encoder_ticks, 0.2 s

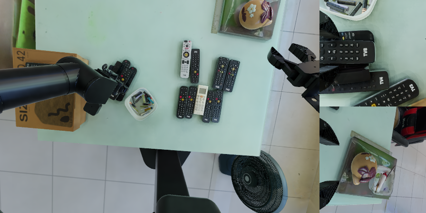R joints -49 -78 72 -114 -87 21 -23, 501 -304 233, 68 18 -71, 26 -97 0, 65. L joints 82 138 28 -97 -63 -25 -18, 319 304 50, 0 1 -100, 46 89 1, 54. Camera 330 112 788, -13 -2 -99, 10 -100 0
1491,1161,2862,751,1054,2287,1785,65,2987,3619,2368,943,1332,1760,1846,54

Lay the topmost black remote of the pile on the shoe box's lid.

1491,1161,2862,751,1054,2287,1785,66,2988,3621,2369,946,1331,1760,1848,48
